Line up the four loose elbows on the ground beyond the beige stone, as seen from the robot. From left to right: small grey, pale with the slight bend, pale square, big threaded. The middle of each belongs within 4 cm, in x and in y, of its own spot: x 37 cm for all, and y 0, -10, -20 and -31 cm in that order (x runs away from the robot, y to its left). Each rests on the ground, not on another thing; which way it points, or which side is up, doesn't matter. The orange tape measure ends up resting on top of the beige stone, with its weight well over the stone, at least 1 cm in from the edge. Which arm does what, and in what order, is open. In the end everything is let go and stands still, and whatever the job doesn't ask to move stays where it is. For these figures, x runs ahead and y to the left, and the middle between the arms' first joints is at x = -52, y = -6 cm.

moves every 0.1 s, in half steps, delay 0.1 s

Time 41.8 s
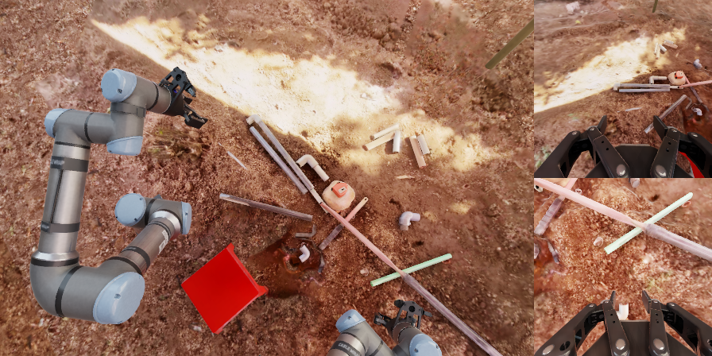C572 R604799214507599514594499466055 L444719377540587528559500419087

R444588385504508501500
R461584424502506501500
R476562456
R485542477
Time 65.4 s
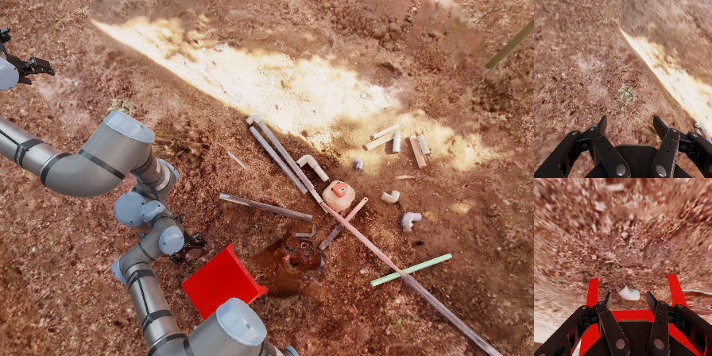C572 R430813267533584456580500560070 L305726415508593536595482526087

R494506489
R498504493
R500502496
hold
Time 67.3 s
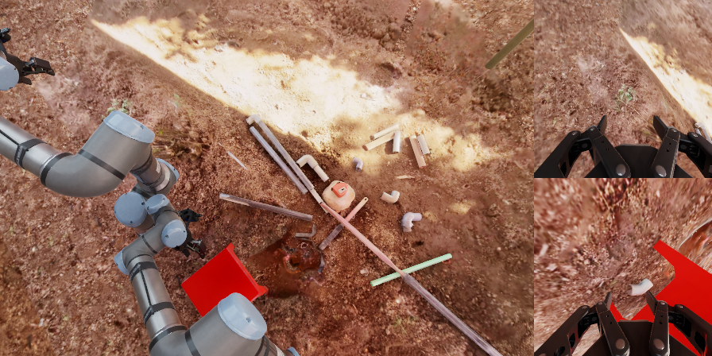C572 R428814269527583451589460480070 L305726415508593536595482526087

R510500517540660415500
R515502510538660410500
R517506507534662404500
R520510499530662396500
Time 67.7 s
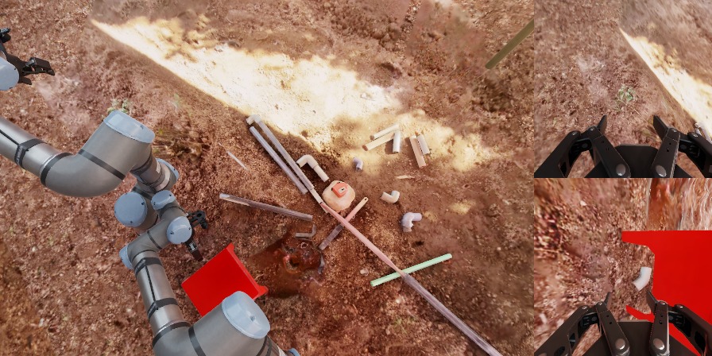C572 R429814271523583449550445433070 L305726415508593536595482526087

R520514493527662393500
R520518487524662385500
R523522481521662377500
R522524477517648380500
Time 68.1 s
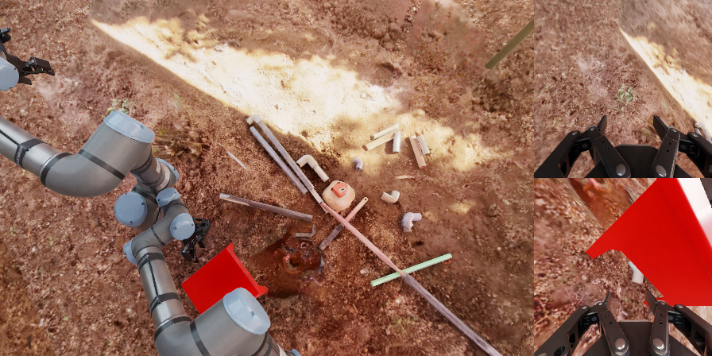C572 R432815270522580444471450418070 L305726415508593536595482526087

R524528473511634384500
R523530468506608399500
R520532465499584416500
R517530462492554439500
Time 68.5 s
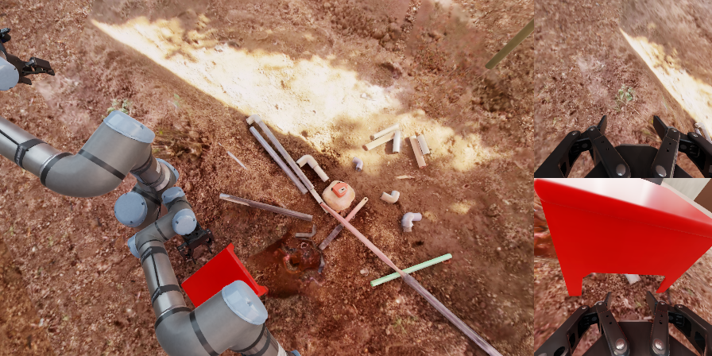C572 R434818267524572435417480448070 L305726415508593536595482526087

R515530461488534454500
R515526463484520470504
R514524465480510479505
R513522467480504486508
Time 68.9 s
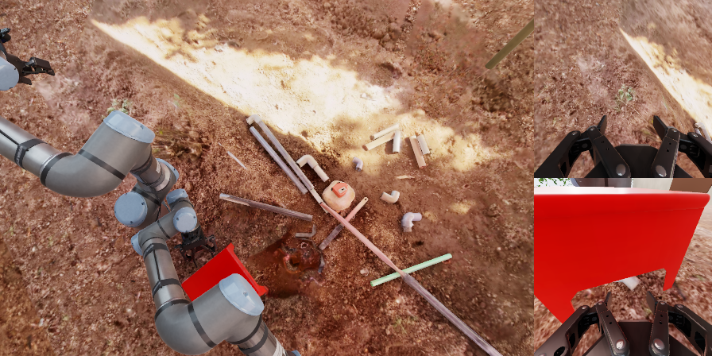C572 R436822262526563427406498465070 L305726415508593536595482526087

R514520469478502489508
R513516473480500492507
R512514475481500493505
R508510484485500494500
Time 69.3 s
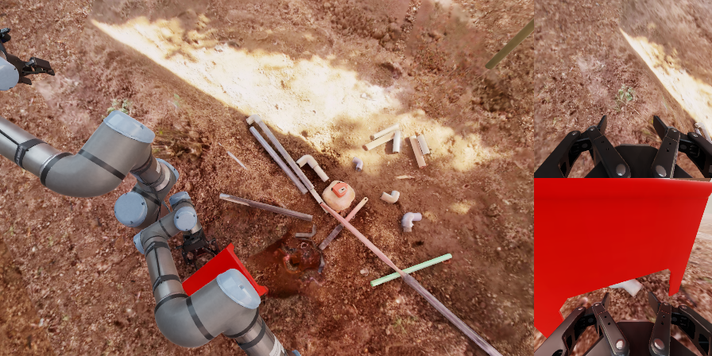C572 R438824258528555422406500466078 L305726415508593536595482526087

R506506490491500496500
R502504494
hold
hold
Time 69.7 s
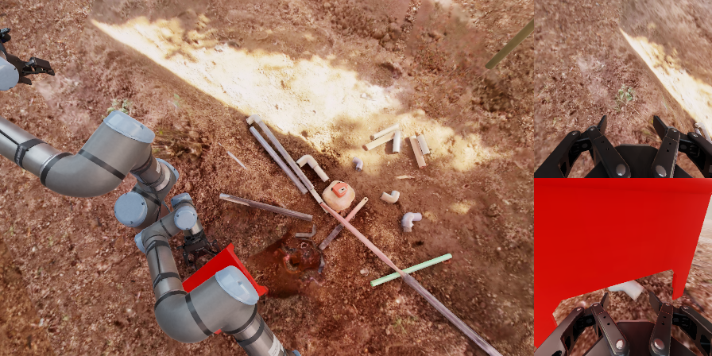C572 R439825256530551419406500466080 L305726415508593536595482526087

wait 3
R500500500500500500505
R503500499498500499505
R503500497498500499505
R504502495496498499505
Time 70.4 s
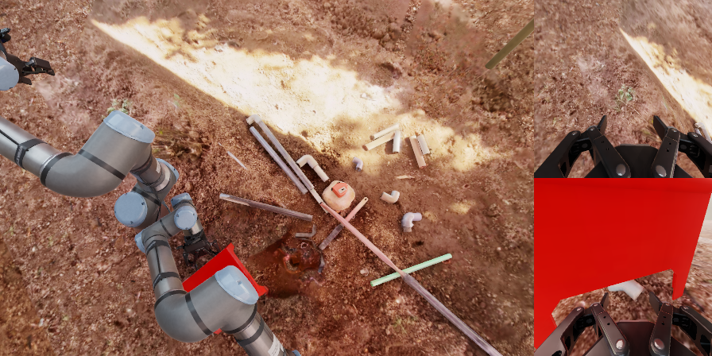C572 R439826256530550419406500466082 L305726415508593536595482526087

R505502493
R505502493
R505502493496498499500
R506502491
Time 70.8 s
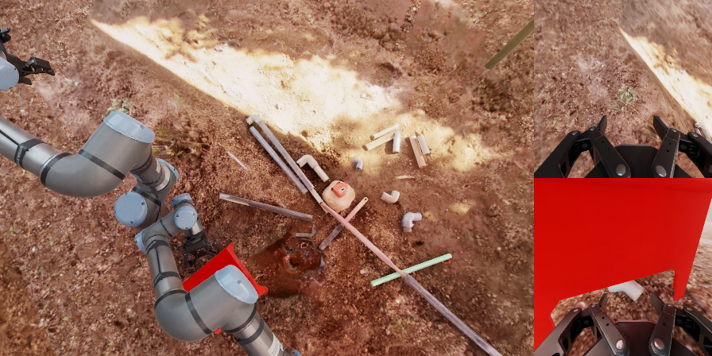C572 R439826255530549418406500466085 L305726415508593536595482526087

R506502491
R506502491494498498500
R506502491
R506502491
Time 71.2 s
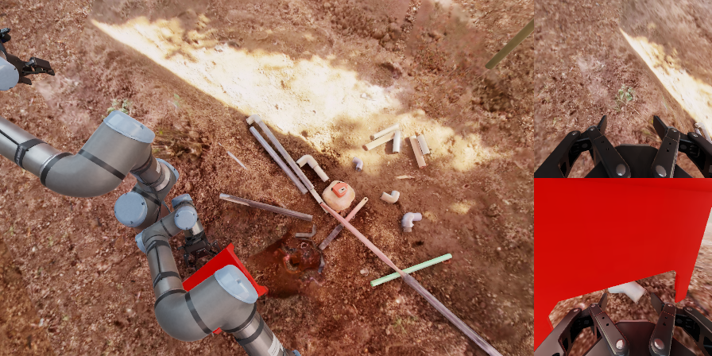C572 R440826255531548418406500465085 L305726415508593536595482526087

R506502491496498499500
R506500491
R506500491496498499500
R506500491
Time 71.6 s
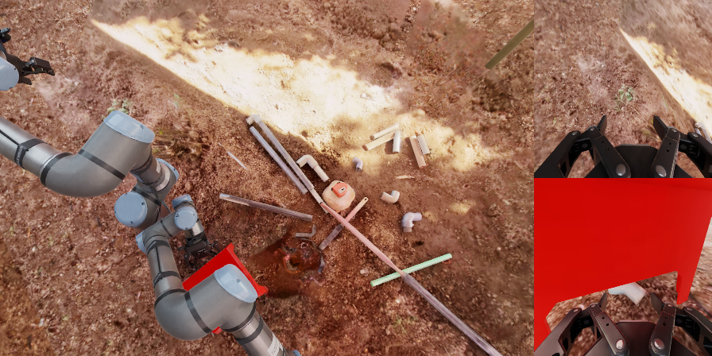C572 R440826254531547417406500465085 L305726415508593536595482526087

R505500493
R506502491494498498500
R506502491
R506502491
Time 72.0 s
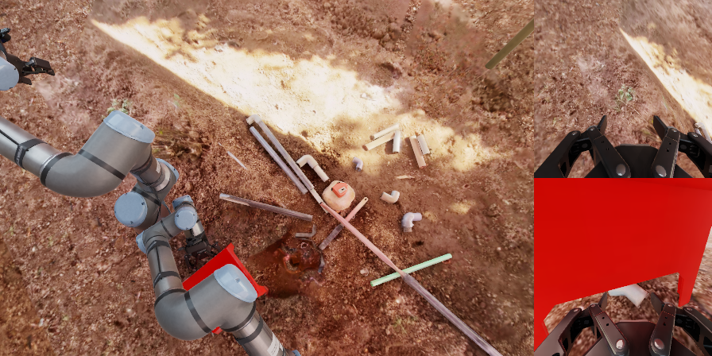C572 R441826253532545417407500464085 L305726415508593536595482526087

R506500491496498499500
R505500493496498499500
R506500491
R506500491494498498500
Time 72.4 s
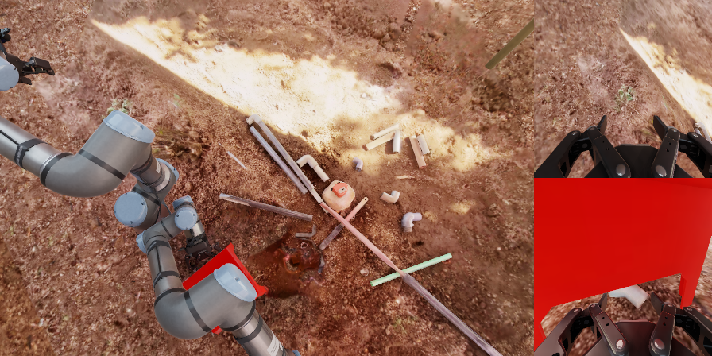C572 R441826252532544416407500464085 L305726415508593536595482526087

R506500491
R506502491494498498500
R504500491
R503500493
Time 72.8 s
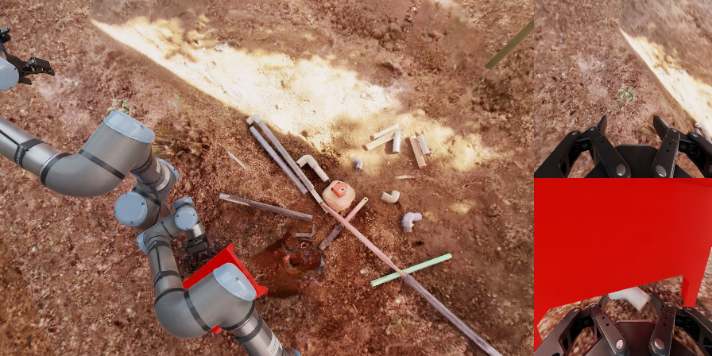C572 R442826251533542415407500463085 L305726415508593536595482526087

R503500493496500499500
R504500491
R506500491495500496500
R506500490
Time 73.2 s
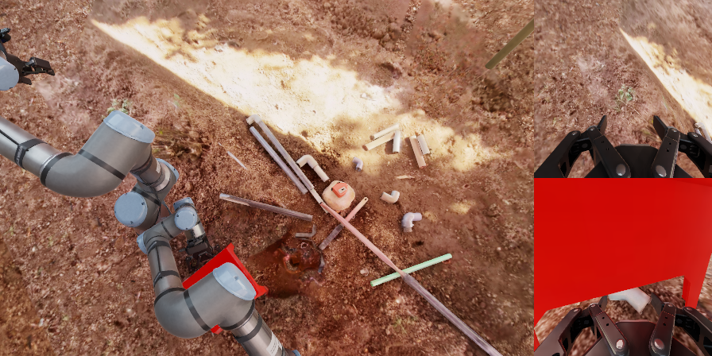C572 R442826251533541415407500463085 L305726415508593536595482526087

R506500490494498498500
R506500491
R504500491494498498500
R504502491
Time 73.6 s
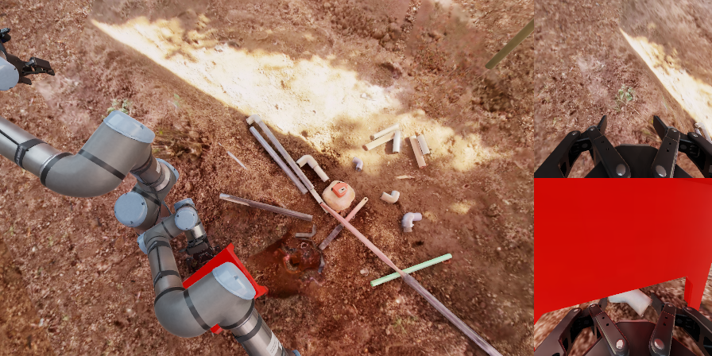C572 R443826250534539414407500463085 L305726415508593536595482526087

R504502491
R503500493
R504500491496500499500
R504500491
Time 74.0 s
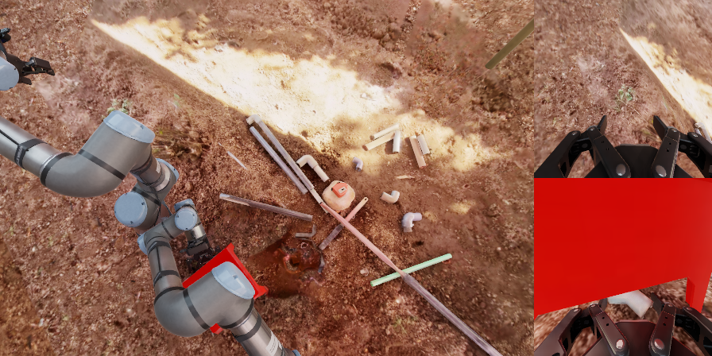C572 R443826249534537414407500463085 L305726415508593536595482526087

R504500491494500498500
R503500493
R502500494
R501500496
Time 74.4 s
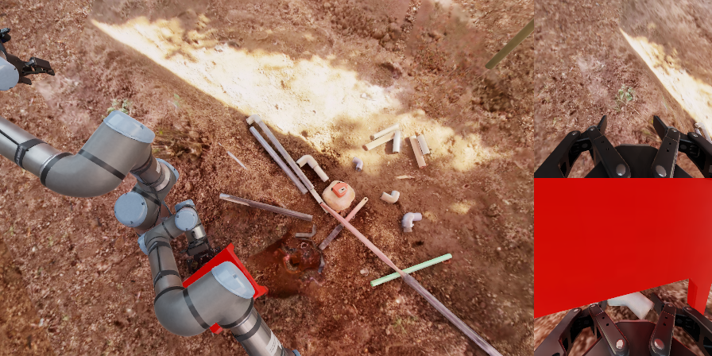C572 R443826248535535413407500463085 L305726415508593536595482526087

hold
hold
hold
hold
R500500500500500500460
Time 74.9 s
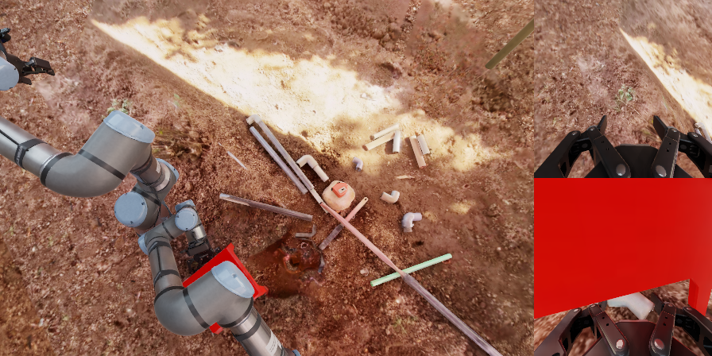C572 R444826248535535413407500463085 L305726415508593536595482526087

R500500500500500500460
R500498500500500500460
hold
R500496500500500500460
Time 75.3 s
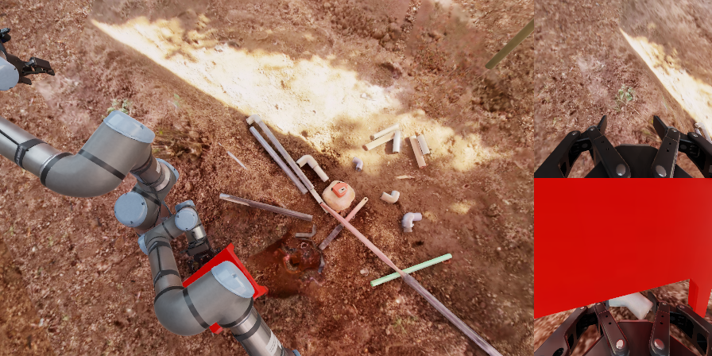C572 R444826248535535413407500463074 L305726415508593536595482526087

R500496500500500500460
R498496506504500501460
R494496510507500503490
R490496520511500504490
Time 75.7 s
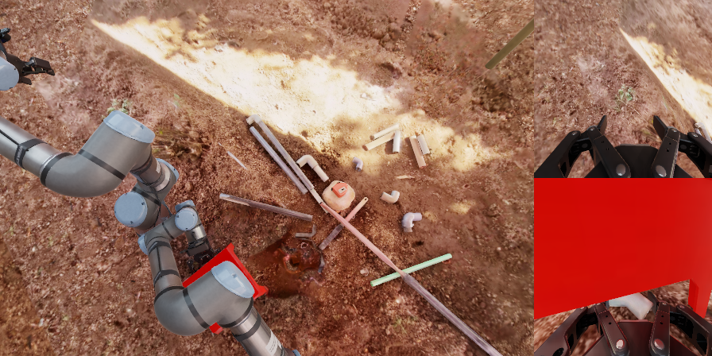C572 R444826248535535413407500463074 L305726415508593536595482526087

R485494526517500505490
R482494536523502507490
R477492542527504508490
R471488551533506513490
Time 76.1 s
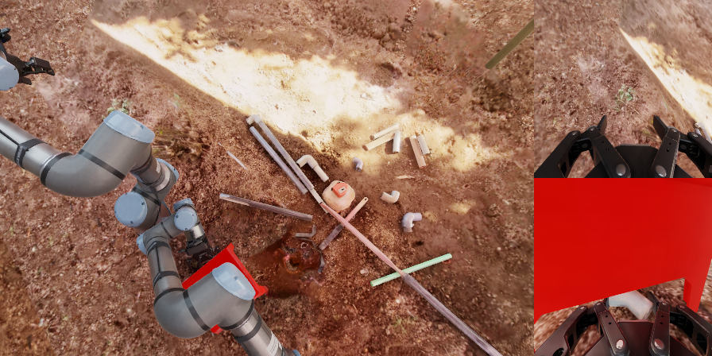C572 R442826250534541415407500463074 L305726415508593536595482526087

R470484555537506515490
R471476564543508517490
R471470568545508516490
R474464571544510515490
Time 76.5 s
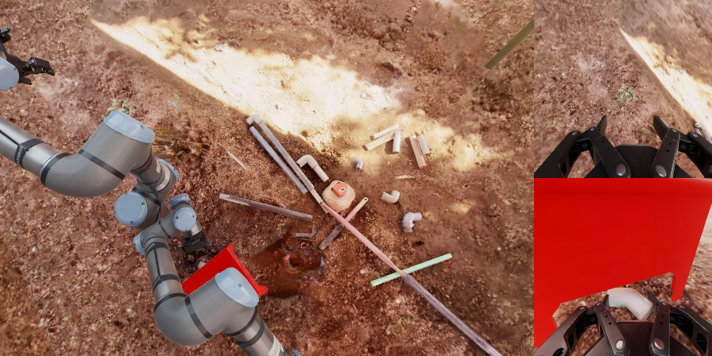C572 R438824257529555421406500465074 L305726415508593536595482526087

R478460573542512514490
R482462568536514512490
R486462563530514510490
R492472546521512506490
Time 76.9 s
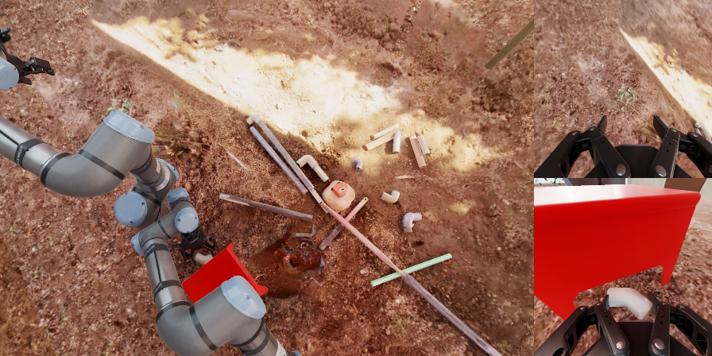C572 R435820265522569431405500469074 L305726415508593536595482526087

R496480531514508503490
R499488519508504501490
R500492511
R500494506
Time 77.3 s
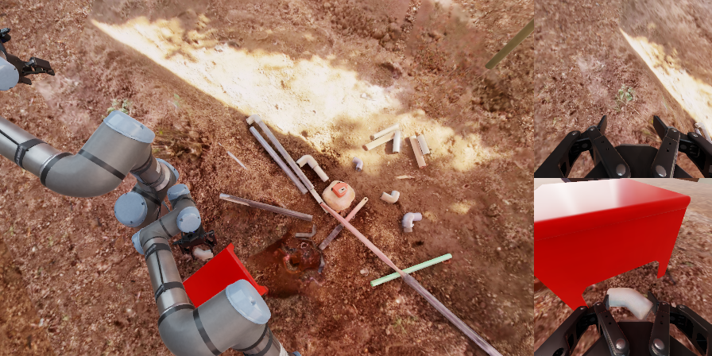C572 R434818269518574435404500473074 L305726415508593536595482526087

R500496504
R500496504
hold
hold
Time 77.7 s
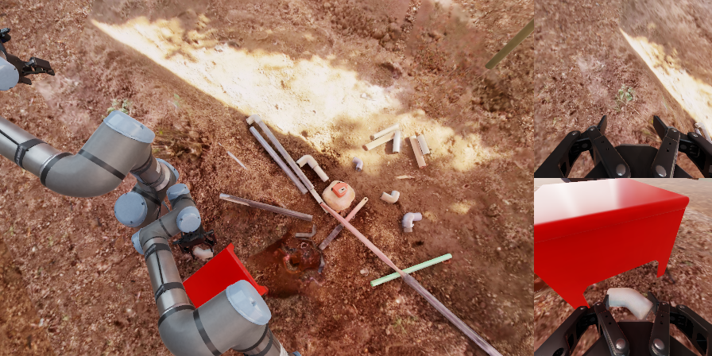C572 R434817270518574436404501473074 L305726415508593536595482526087

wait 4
R504492512502502501490
R507482526
R518464559509506504490
R527446584516510504490
R546434606519512505490
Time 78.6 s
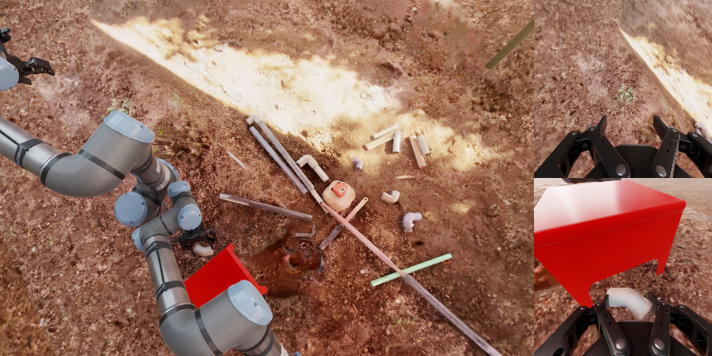C572 R435816272518575436403500474074 L305726415508593536595482526087

R561424619521512506490
R592418627516502504490
R616416630510492502490
R646420625504480500490
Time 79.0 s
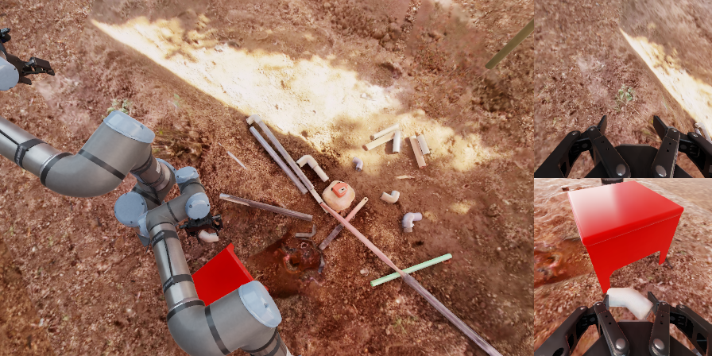C572 R442806287513581442402500478074 L305726415508593536595482526087

R670426621501470498490
R686434612499462497490
R697440606498458499490
R706450599496454499490
